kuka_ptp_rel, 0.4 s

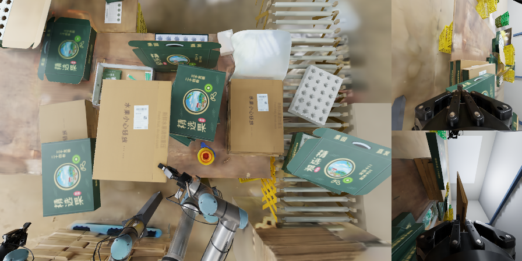R joints 44 -126 123 3 6 -91, 404 -148 439, 79 62 0, 0 0 100, 9. L joints 141 -94 106 -120 -126 152, 342 691 339, 61 -18 -77, 74 -21 64, 0. Camera 448 -354 1225, 8 -3 -100, -34 -94 0

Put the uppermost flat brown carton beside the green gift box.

R: PTP_REL {A1 33.45, A2 9.14, A3 -7.13, A4 1.39, A5 28.68, A6 -3.39}
R: GRIP(0.0)
L: GRIP(0.2)
